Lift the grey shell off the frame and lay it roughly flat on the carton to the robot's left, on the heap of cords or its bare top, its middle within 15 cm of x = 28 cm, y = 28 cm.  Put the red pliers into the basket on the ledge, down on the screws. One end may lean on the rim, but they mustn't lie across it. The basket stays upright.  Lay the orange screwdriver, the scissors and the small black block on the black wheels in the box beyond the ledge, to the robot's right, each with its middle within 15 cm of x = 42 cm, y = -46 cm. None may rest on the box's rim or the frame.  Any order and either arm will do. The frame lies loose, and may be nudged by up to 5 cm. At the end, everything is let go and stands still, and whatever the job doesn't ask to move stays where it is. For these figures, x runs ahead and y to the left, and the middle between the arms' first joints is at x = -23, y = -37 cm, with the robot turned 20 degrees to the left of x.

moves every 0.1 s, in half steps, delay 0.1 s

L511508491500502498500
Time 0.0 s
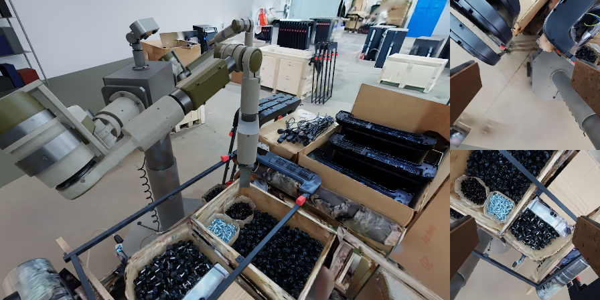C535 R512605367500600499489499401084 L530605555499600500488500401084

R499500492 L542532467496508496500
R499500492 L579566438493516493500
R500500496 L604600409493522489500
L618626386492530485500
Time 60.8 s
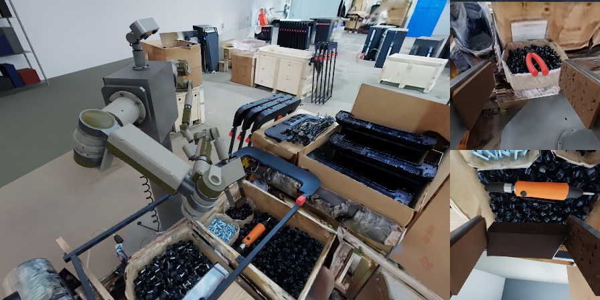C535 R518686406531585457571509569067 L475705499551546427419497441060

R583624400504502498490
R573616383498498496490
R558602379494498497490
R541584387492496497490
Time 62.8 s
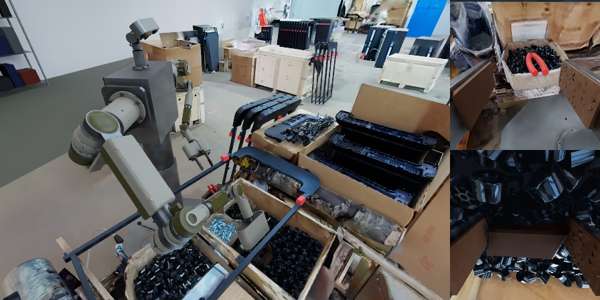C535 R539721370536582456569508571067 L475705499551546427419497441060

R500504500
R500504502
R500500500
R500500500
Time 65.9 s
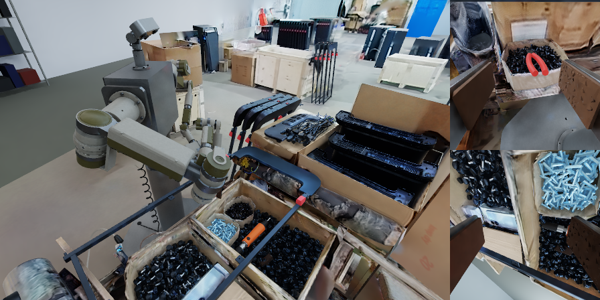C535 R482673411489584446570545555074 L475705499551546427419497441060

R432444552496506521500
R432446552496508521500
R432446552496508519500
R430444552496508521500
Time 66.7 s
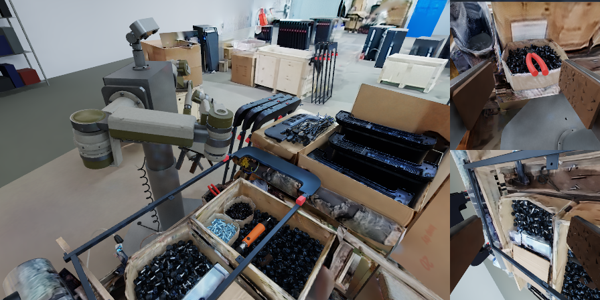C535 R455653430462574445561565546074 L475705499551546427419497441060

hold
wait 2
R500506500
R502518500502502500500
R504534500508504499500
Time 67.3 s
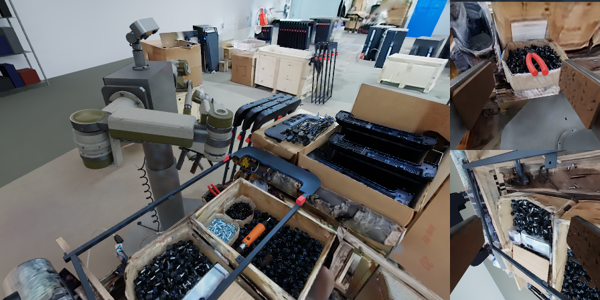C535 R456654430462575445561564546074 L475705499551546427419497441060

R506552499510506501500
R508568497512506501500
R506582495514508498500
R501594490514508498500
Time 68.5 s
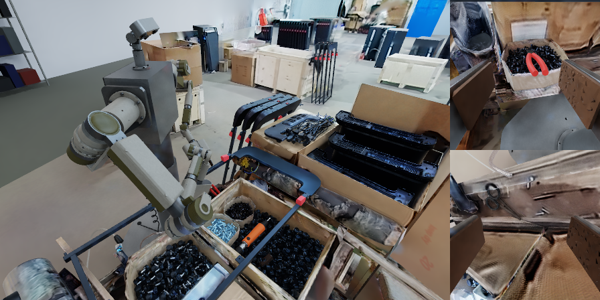C535 R450714419464589474573545552074 L475705499551546427419497441060

R433586439501498494500
R431574440502496496500
R429562442500494496500
R431550444498492496500
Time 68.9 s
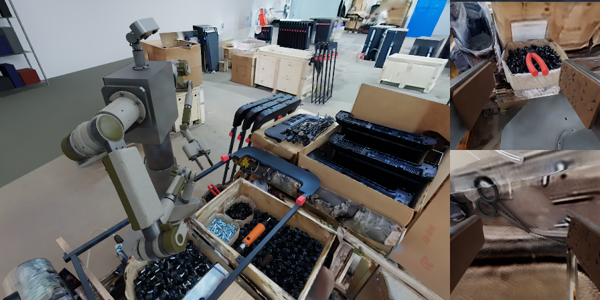C535 R437731407469592474574540555074 L475705499551546427419497441060

R434540449498492496500
R443530456498492498500
R450520466500492500500
R465512476500494498500
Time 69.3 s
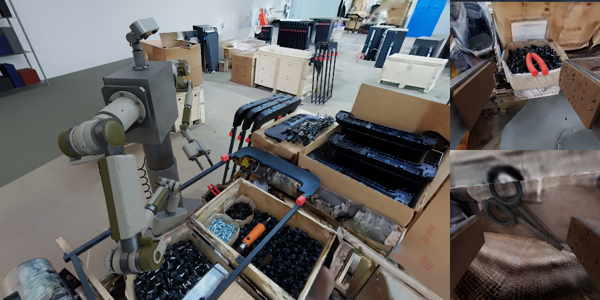C535 R426739397474592472571538559074 L475705499551546427419497441060

R480506484
R491502495
hold
hold
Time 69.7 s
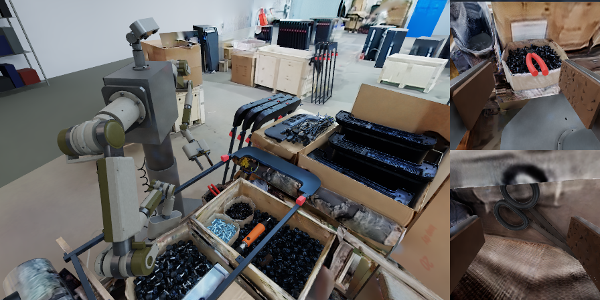C535 R422741394475593471571538560074 L475705499551546427419497441060

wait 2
R489504495500500502460
R481506490500502504460
R477504489498502504460
R477504489498500504462
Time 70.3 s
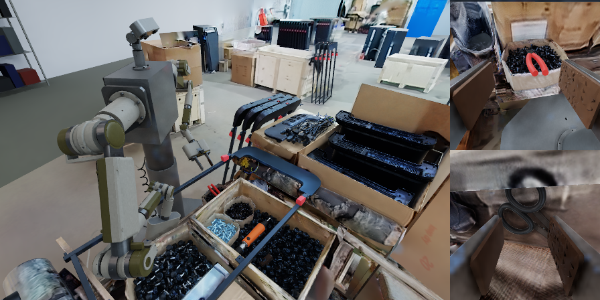C535 R419741393474592471570539560030 L475705499551546427419497441060

R477506489500502504479
R476506487
R476506487498502504500
R476506487
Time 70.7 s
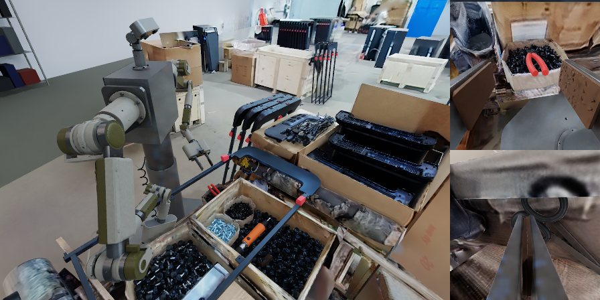C535 R414743391470591472570541559000 L475705499551546427419497441060

R478506486498502504500
R474504487
R477504489500500504500
R477506489500502504500
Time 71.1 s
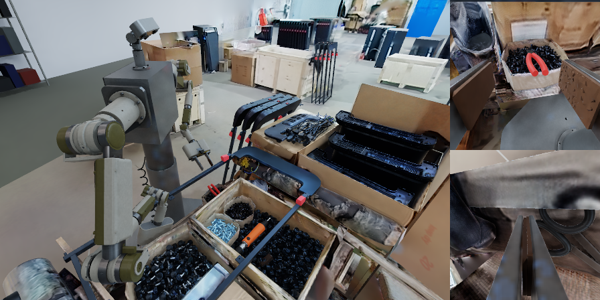C535 R409744389468590472569543558000 L475705499551546427419497441060

R479510488498502502500
R481512488498500504500
R487516493
R493520495
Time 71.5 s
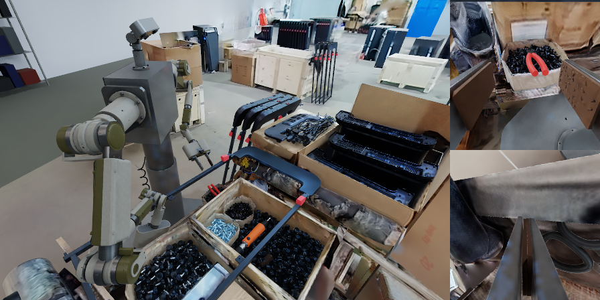C535 R405746387465589472568545558000 L475705499551546427419497441060

R496520496
R498520498
R502514502
R505506506
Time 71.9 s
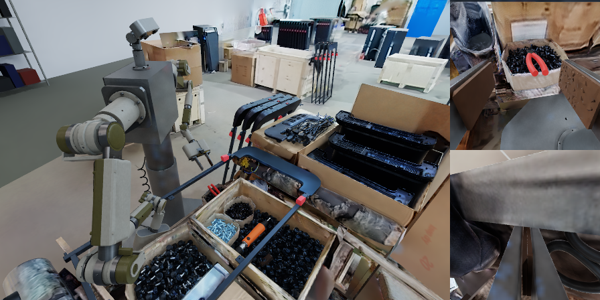C535 R404750385465589471568545557000 L475705499551546427419497441060

R514502513502500496500
R520500516505500493500
R522500518505502493500
R522500516505502493500
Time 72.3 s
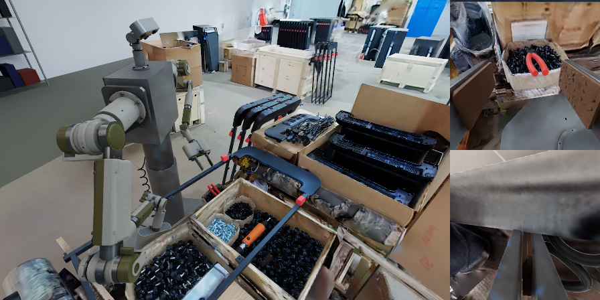C535 R407751388467591473570542558000 L475705499551546427419497441060

R522500518505500493500
R522500518505500493500
R514500513
R513500511504500496500
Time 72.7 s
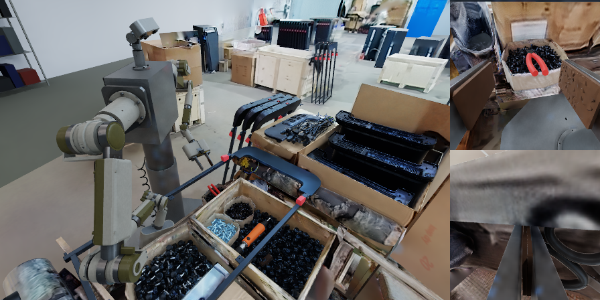C535 R411751391472593477572537559000 L475705499551546427419497441060

R520502516505500493500
R522500516505500493500
R513500511
R513500511504500496500
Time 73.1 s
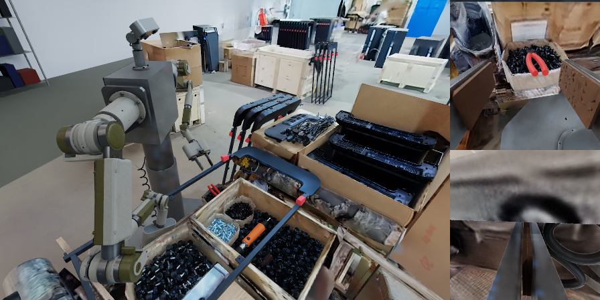C535 R415751394475595480573532561000 L475705499551546427419497441060

R520500516505500493500
R522500518505500493500
R513500511
R513500511504500496500
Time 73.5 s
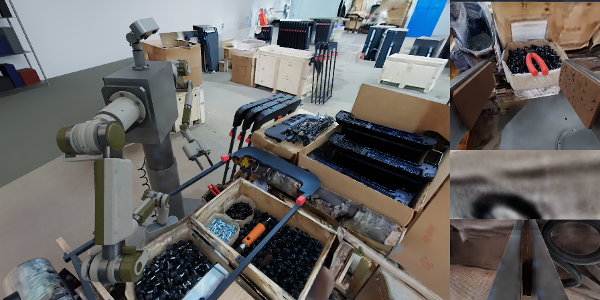C535 R419751397479596483574527562000 L475705499551546427419497441060

R520500516505500493500
R522500518505500493500
R513500511
R504482504
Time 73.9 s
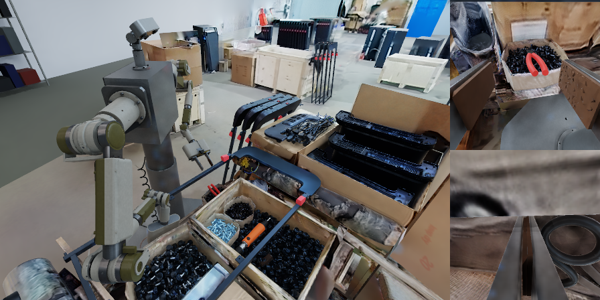C535 R422751400483598487575521563000 L475705499551546427419497441060

R502464500
R507472507502504500540
R512486515502506500540
R512490515502504500540
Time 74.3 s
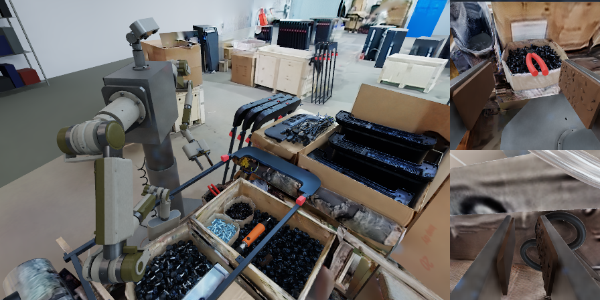C535 R424746403484598488576520562029 L475705499551546427419497441060

R510490513504504502532
R510492513504506502519
R511492509
R509492509502504500500
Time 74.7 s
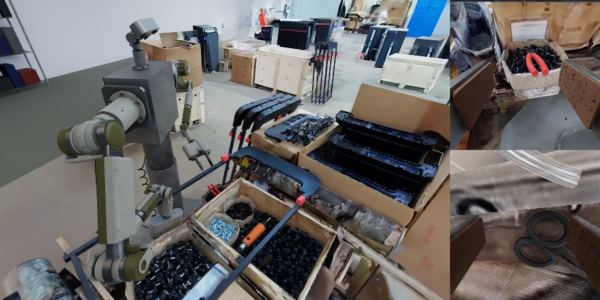C535 R426744405482598491578520559072 L475705499551546427419497441060

R512490517504506502500
R516486518504508502500
R520482520504508502500
R518482520504508502500
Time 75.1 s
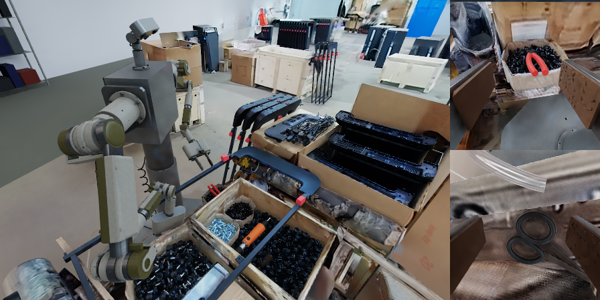C535 R428741408481598494581519556072 L475705499551546427419497441060

R514490513
R504498504
hold
hold
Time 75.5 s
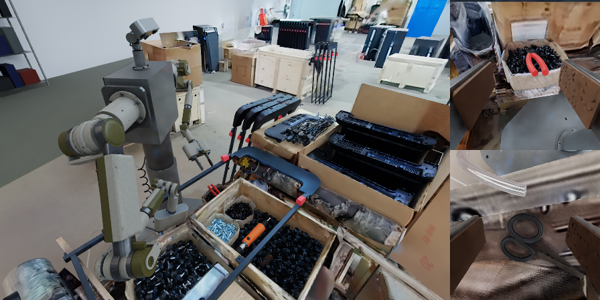C535 R430740410480598496582518554072 L475705499551546427419497441060

hold
R501510494502500496500
R503520488505500493500
R498524484507500493500
R498526482505500491500
R496516486
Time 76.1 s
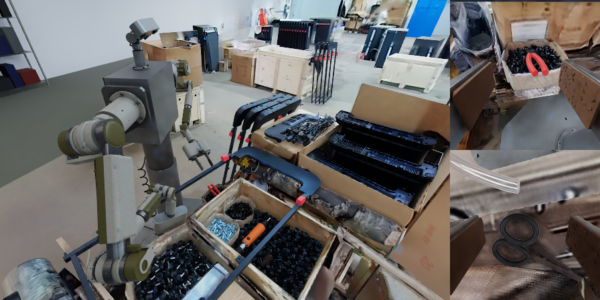C535 R431744409487599502583510555072 L475705499551546427419497441060

R495516493504500498495
R498524498507500495495
R498528496507500493500
R496526496506500495500
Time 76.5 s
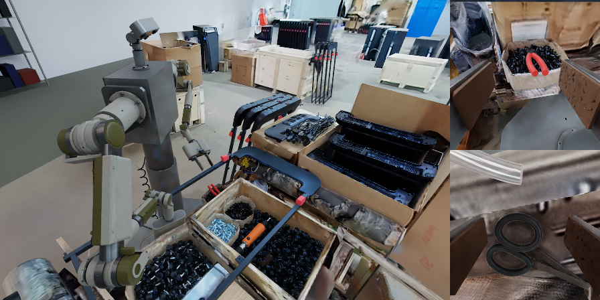C535 R431748409491599507583504555069 L475705499551546427419497441060

R496516496
R500508500
R500504500500500500460
R500500500500500500460
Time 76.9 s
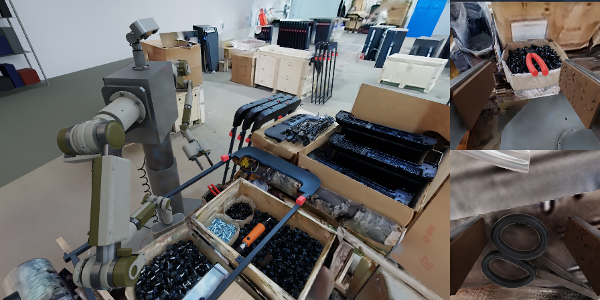C535 R431751408491599507584503555058 L475705499551546427419497441060

R500500500500500500460
R500500500500500500460
R500500500500500500460
R500500500500500500460
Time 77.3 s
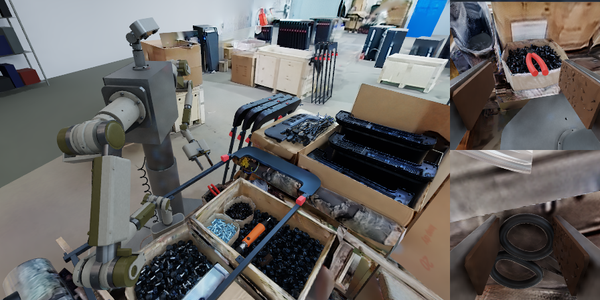C535 R430751408491599507584503555043 L475705499551546427419497441060

R495476511498494504490
R489452523499486508490
R495460529502478514490
R503478526500472518490
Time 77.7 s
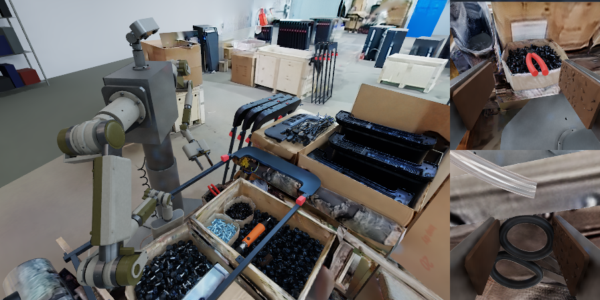C535 R428745410485599506579508561042 L475705499551546427419497441060

R525470525498474518490
R542458529496476517490
R564444531495480513490
R575432536495484511490
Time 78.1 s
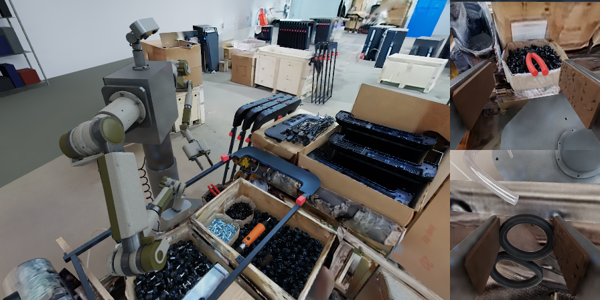C535 R435736416470595498562521576042 L475705499551546427419497441060

R571424542497490506490
R566420549500494504490
R544410533495496507490
R524398517487498510490
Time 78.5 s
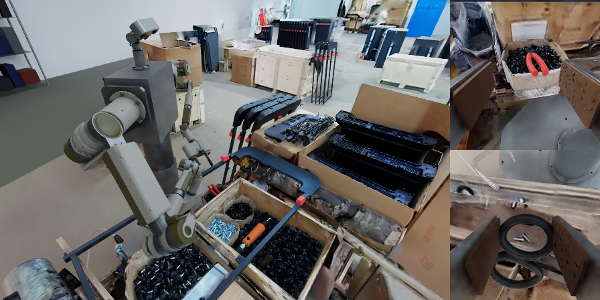C535 R446721423465593493556527578042 L475705499551546427419497441060

R513394507485498510490
R504394504487498506490
R508394501488492497490
R518394502489488491490
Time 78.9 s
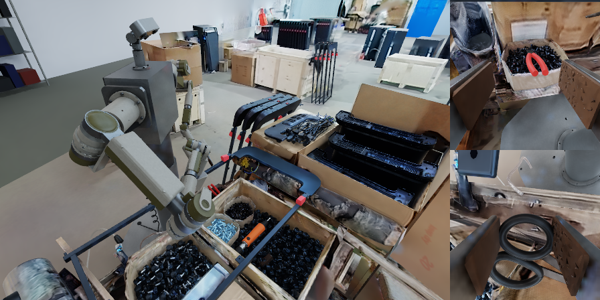C535 R447699424459590482553539576042 L475705499551546427419497441060

R552416496490494481490
R583438486491500471490
R563464489494502479490
R536482494497500488490
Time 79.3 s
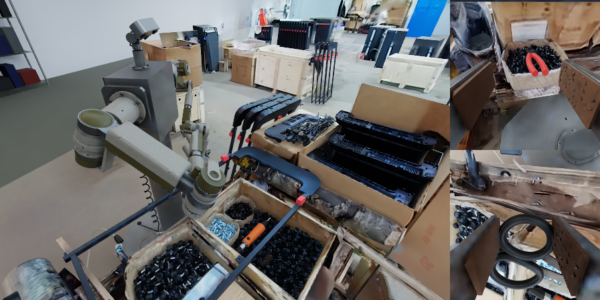C535 R460682422474593474556537574042 L475705499551546427419497441060

R526488495497500492490
R526488495497500492490
R526488495497502492490
R526488495497502492490
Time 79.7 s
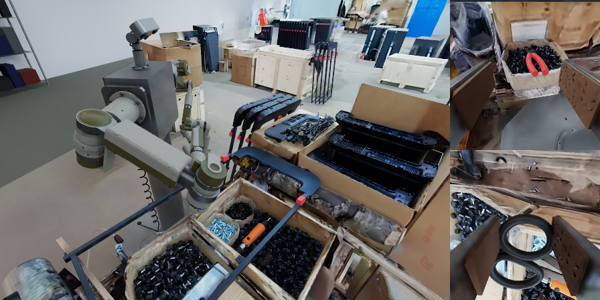C535 R464680421479594472558535574042 L475705499551546427419497441060

R526488495499500492490
R522490497499500492490
R524490495497500492490
R526490495497500492490
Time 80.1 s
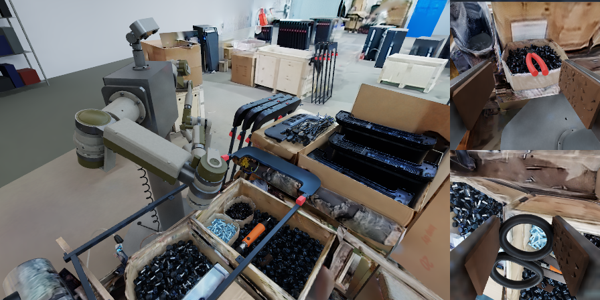C535 R470677420485594470560533573042 L475705499551546427419497441060

R526490495499500492490
R526490495499500492490
R526488495497502492490
R526488495497500494490
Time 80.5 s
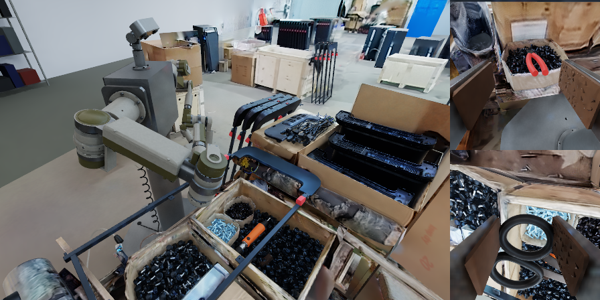C535 R475675419490595469562530572042 L475705499551546427419497441060

R526488495499500492490
R522490495499500492490
R521490494497500494490
R523488493497500494490
